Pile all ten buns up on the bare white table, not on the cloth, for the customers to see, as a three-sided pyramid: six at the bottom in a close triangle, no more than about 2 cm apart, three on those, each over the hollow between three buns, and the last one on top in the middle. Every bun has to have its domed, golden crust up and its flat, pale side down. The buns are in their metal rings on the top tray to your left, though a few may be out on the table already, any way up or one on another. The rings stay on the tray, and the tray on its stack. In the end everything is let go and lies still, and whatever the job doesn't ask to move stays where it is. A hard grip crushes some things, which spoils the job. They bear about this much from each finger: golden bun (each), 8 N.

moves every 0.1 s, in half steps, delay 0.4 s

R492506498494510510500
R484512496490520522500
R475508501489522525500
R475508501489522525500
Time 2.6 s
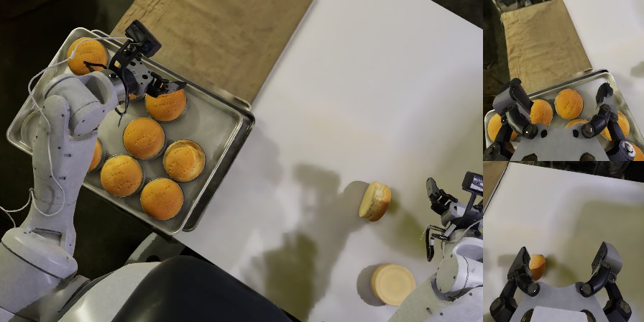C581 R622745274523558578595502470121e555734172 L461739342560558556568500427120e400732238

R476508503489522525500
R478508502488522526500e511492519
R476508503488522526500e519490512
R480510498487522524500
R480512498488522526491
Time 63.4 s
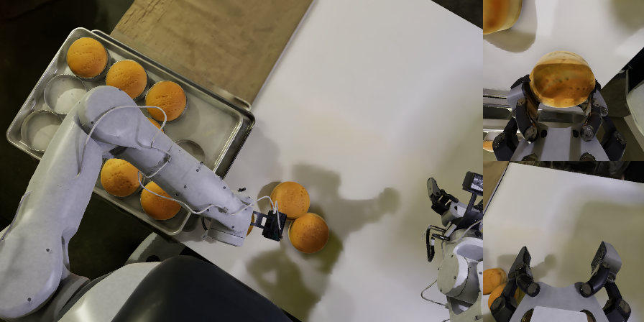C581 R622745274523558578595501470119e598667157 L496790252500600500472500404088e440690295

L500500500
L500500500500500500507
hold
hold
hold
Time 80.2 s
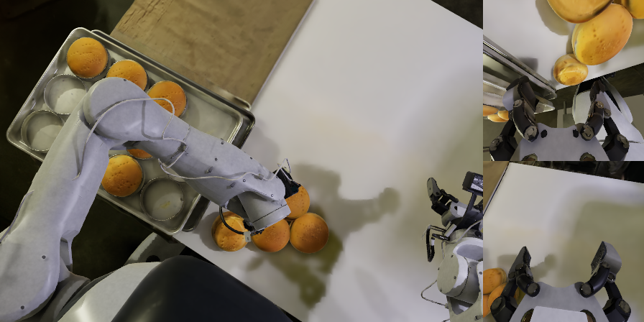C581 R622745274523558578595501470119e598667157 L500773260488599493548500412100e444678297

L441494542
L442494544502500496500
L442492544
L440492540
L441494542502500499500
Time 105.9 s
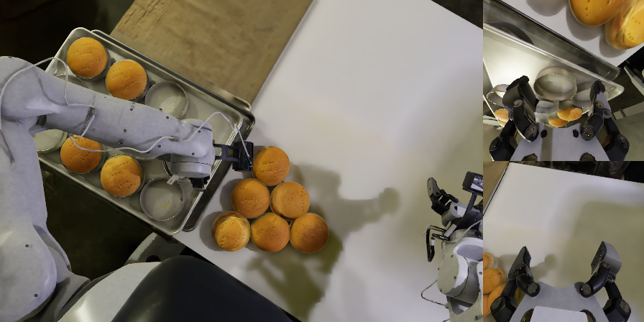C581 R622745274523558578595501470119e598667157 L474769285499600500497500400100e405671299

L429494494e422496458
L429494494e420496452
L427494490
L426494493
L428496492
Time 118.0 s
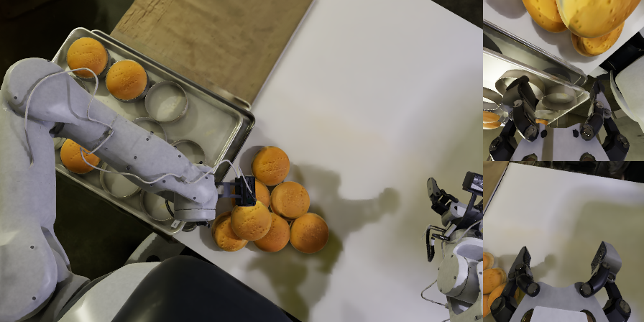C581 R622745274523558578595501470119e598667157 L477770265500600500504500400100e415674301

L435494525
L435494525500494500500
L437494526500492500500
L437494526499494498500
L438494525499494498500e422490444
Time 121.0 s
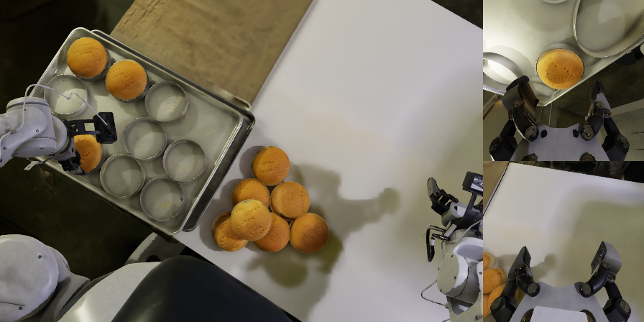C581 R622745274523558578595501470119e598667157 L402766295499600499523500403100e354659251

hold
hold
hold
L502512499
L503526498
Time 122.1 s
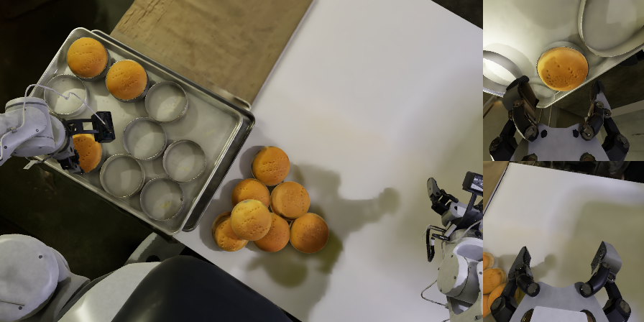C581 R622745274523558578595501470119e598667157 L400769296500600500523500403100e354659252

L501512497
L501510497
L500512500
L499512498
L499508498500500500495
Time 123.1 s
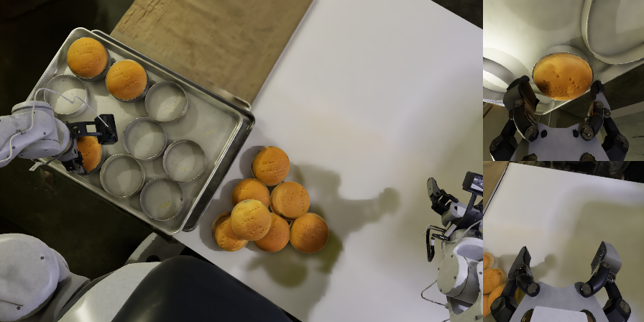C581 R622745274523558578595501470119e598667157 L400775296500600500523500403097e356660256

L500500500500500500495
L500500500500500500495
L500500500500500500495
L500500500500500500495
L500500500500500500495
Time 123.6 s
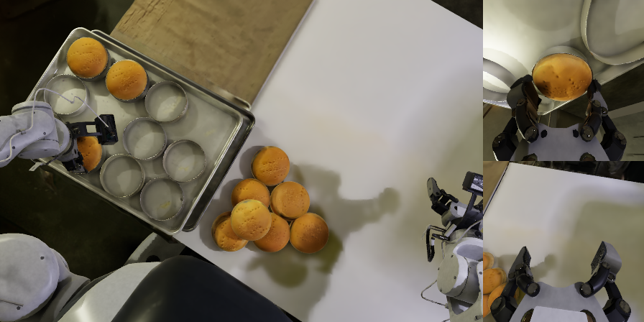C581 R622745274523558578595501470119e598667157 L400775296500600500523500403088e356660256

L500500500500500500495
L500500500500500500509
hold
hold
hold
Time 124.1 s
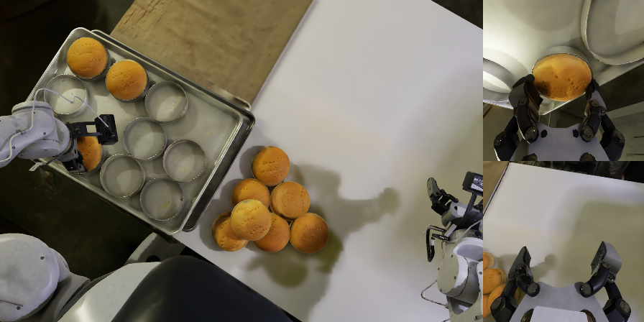C581 R622745274523558578595501470119e598667157 L400775296500600500523500403084e356660256

hold
L500486500500500500507
L500472500
L511452503
L520440502
L544454499
L561472496
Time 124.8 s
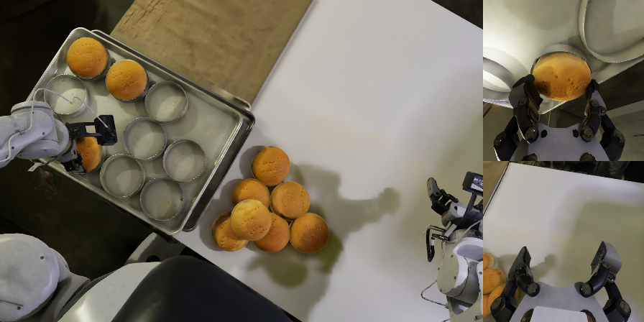C581 R622745274523558578595501470119e598667157 L400772295500600499523499403084e355660255

L572486492
L573492494
L572494492
L571496490
L571496490
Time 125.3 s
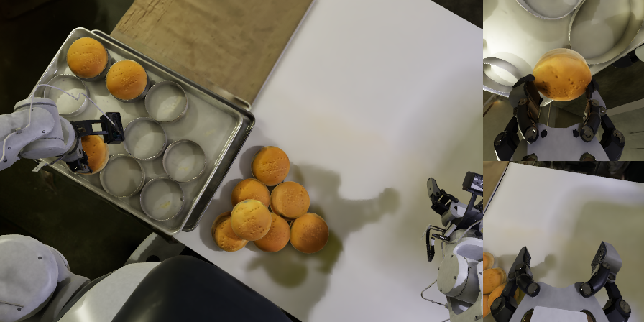C581 R622745274523558578595501470119e598667157 L410764294500600499524500403084e356660256

L571498490
L573498489
L573498489
L572496492
L572496492
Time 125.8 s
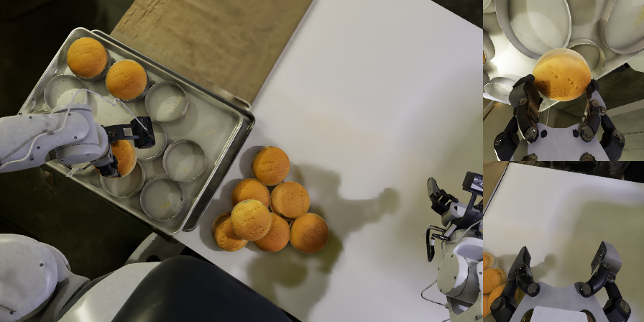C581 R622745274523558578595501470119e598667157 L427763291500600499524500403084e362663269

L570498493
L570498493e553530545
L570498493e555532542
L572500487
L571500486
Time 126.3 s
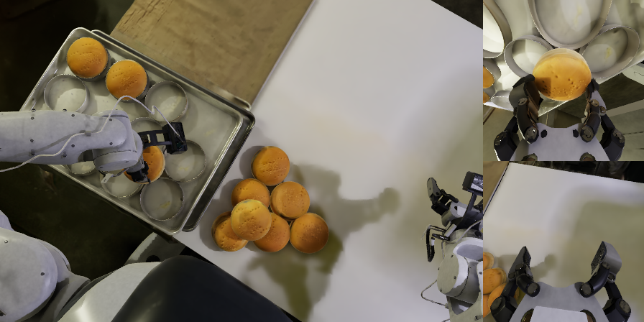C581 R622745274523558578595501470119e598667157 L443763288500600499524499403084e373666282

L570500488
L570500488
L570498488
L570498488
L571498490
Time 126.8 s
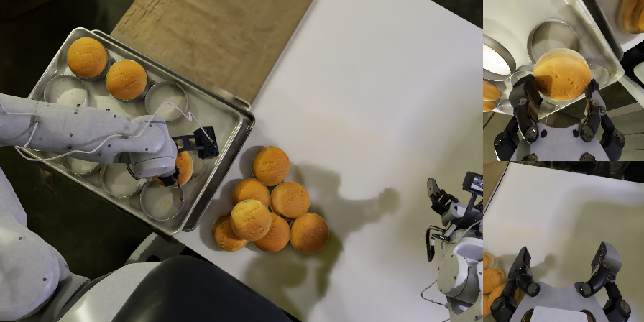C581 R622745274523558578595501470119e598667157 L462763285500600500524500403084e389672293

L571498490
L571498490
L571498490e578496514
L571498490e579490511
L571498495
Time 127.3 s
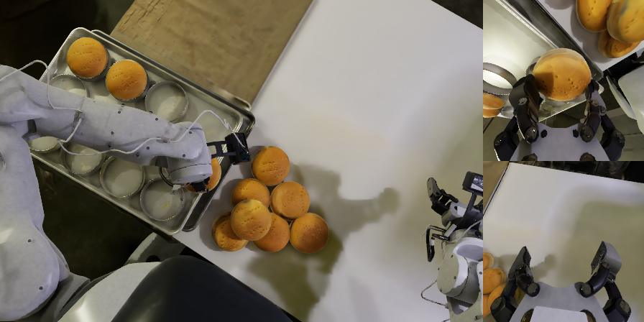C581 R622745274523558578595501470119e598667157 L479763282500600500523500403084e407676299

L572500492
L571498490
L571498490
L570502488e573494489
L572504487e573492486
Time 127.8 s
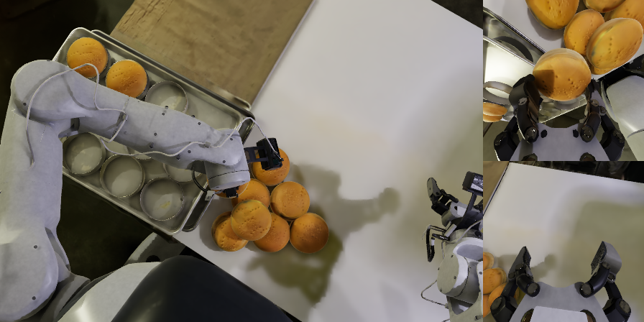C581 R622745274523558578595501470119e598667157 L495763279500600500523500403084e423676301

L569512494
L563520493
L535516493
L518528494
L511538498
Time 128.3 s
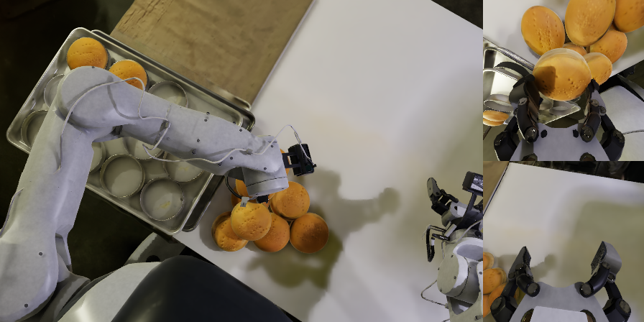C581 R622745274523558578595501470119e598667157 L514764276500600500523500403084e441678298

L509540495e520510490
L505526497e515500494
L504520502
L504518502
L502518499
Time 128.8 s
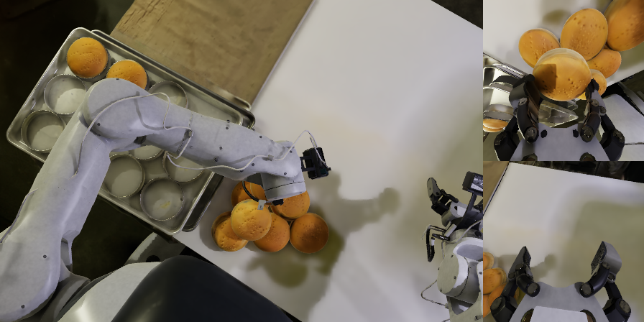C581 R622745274523558578595501470119e598667157 L520772275500600499524499403084e448681295

L501516497
L502514499
L501510497
L501510497
L503512498
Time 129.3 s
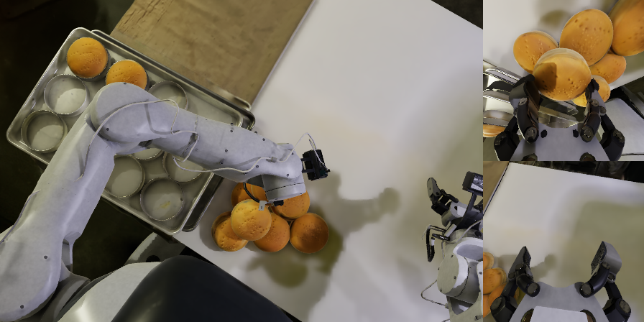C581 R622745274523558578595501470119e598667157 L520776275500600500523500403084e450682294

L502514499
L501508497500500500516
L501502497500500500516
L502500499500500500511
hold
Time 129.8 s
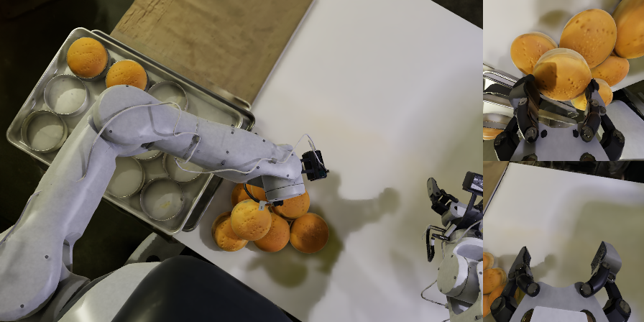C581 R622745274523558578595501470119e598667157 L520779276500600500523500403084e450683293

hold
hold
hold
hold
hold
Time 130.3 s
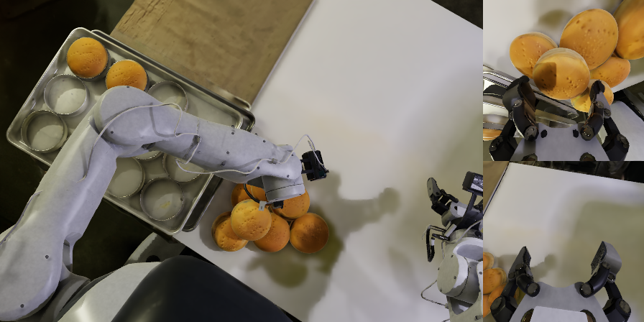C581 R622745274523558578595501470119e598667157 L520779275500600500524500403100e449683294

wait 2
L488476507
L477452516500502500500
L465452535502504499500
L455466541
L445480545500502500500
L443488546500504500500
L442492547
L443494546502504499500
L443494546
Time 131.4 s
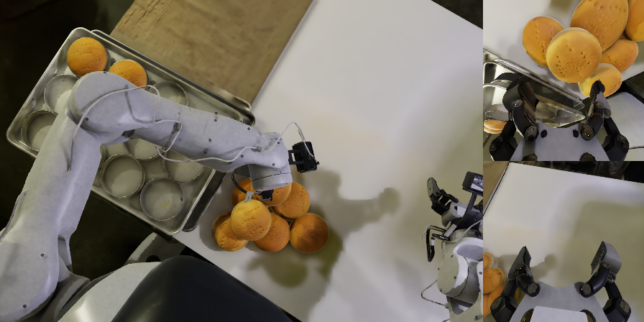C581 R622745274523558578595501470119e598667157 L510771282500600499520499402100e440678298

L442494544500504500500
L442494544
L443492546502504499500
L443492546
L443494546500502500500
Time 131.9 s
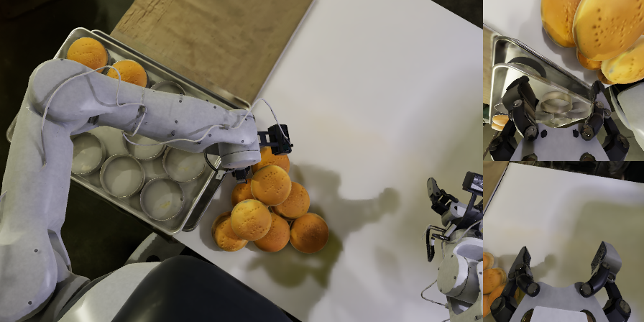C581 R622745274523558578595501470119e598667157 L497770291500600499517499401100e427674301

L443494546500504500500
L443494546e444498492
L444492543502502499500e444500489
L442494539500502500500
L443496541500504500500
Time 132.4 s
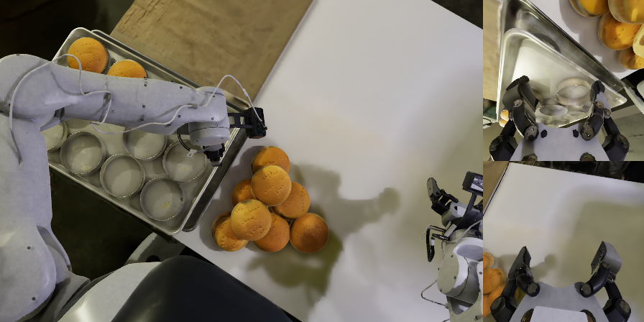C581 R622745274523558578595501470119e598667157 L482769303500600499512499401100e412670301

L443494546
L443494546502502499500
L443494546
L442494544500502500500
L442494547500502500500
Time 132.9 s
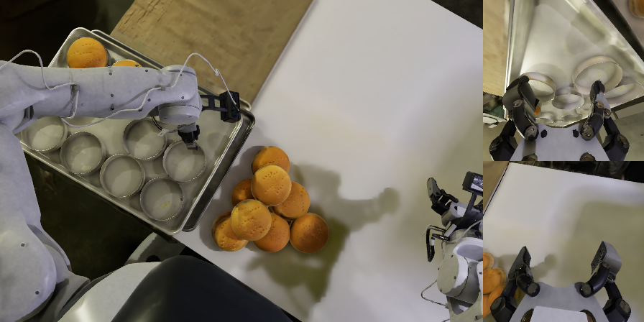C581 R622745274523558578595501470119e598667157 L469768312500600499508499400100e401669298

L442494547502502499500e464504482
L442494547503502501500e464506482
L441494542500502500500
L441494542
L442494544502502499500
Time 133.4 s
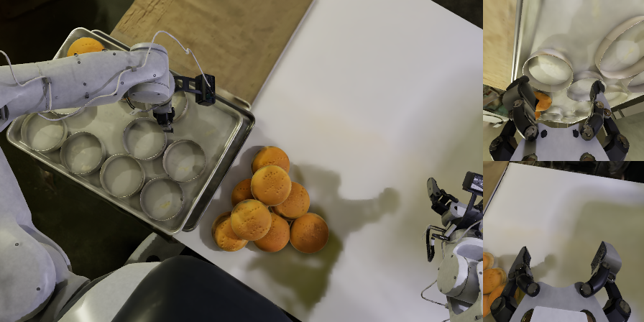C581 R622745274523558578595501470119e598667157 L453767324500600500504500400100e391667295

L445494545
L466496529
L469496526500500500500
L468496524
L464494529502500499500
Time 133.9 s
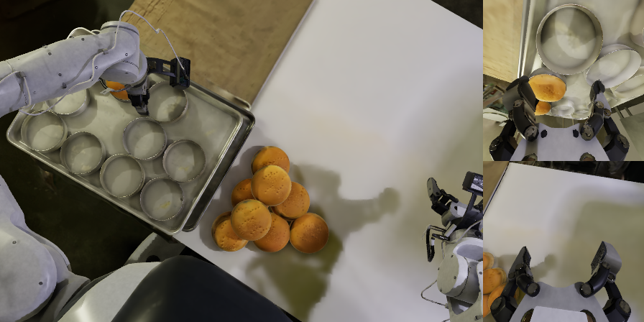C581 R622745274523558578595501470119e598667157 L439766334500600499500499400100e385667291

L478496518
L481496516
L483496515500502500500
L481496516
L487496513
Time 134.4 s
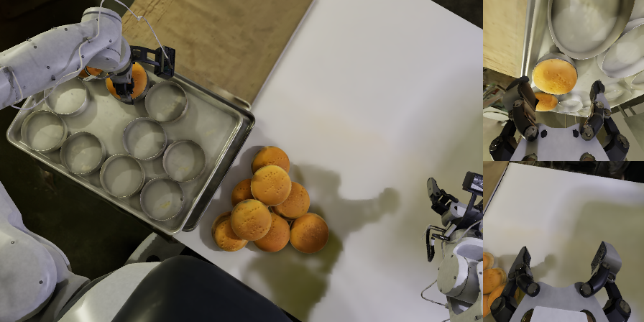C581 R622745274523558578595501470119e598667157 L433766339500600499499499400100e383667290

L487496510
L491496508
L491498508
L490498511
L489498509
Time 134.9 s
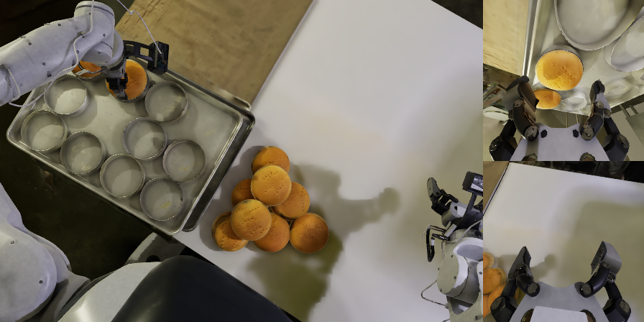C581 R622745274523558578595501470119e598667157 L429765342500600499497499400100e382667290

L493498504
L497498502
hold
hold
L500510500
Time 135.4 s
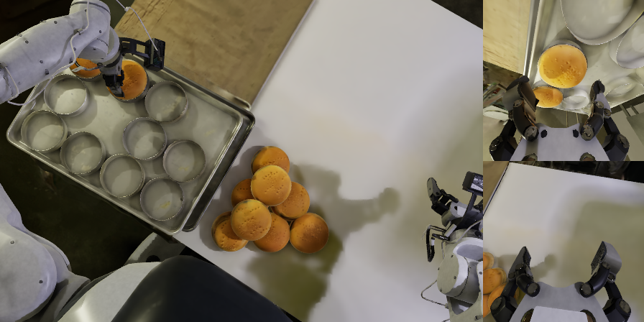C581 R622745274523558578595501470119e598667157 L427765344500600499498499400100e382667290

L501522497
L500520496
L500520496
L502520499
L501522497
L501518497
L499516498
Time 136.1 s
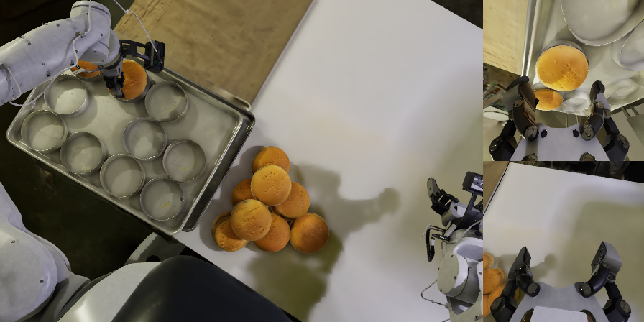C581 R622745274523558578595501470119e598667157 L427768344500600500498500400100e383668290

L500512500
L502512499
L502514499
L501514497
L501508497500502500495
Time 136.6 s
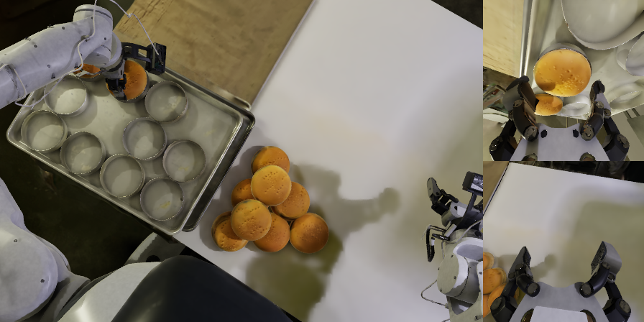C581 R622745274523558578595501470119e598667157 L427772344500600500498500400100e384669291

L501504497500502500495
L501502497500500500495
L501502497498500501495
L501502497498500501495
L499502498500500500495
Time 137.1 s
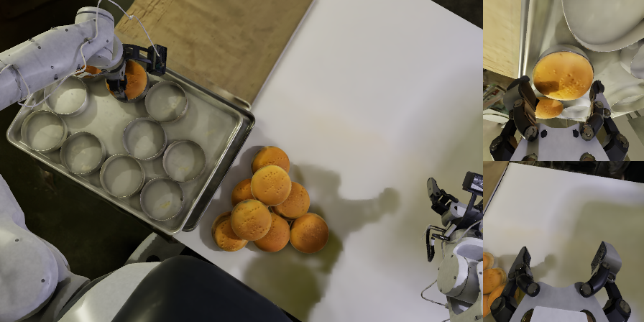C581 R622745274523558578595501470119e598667157 L427774344500600500497500400096e385670291

L499502498500500500495
L500500500500500500495
L500500500500500500495
L500500500500500500495
L500500500500500500495
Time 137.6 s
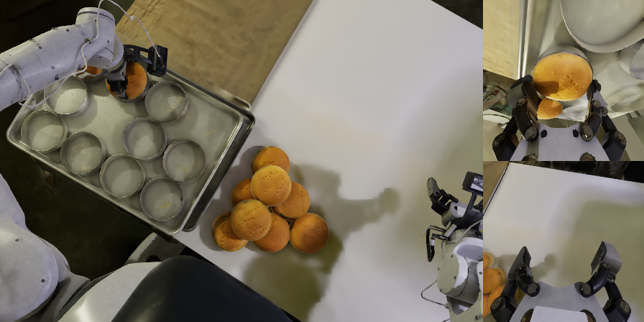C581 R622745274523558578595501470119e598667157 L427774343500600500497500400088e385670291

L500500500500500500495
L500500500500500500509
hold
hold
hold
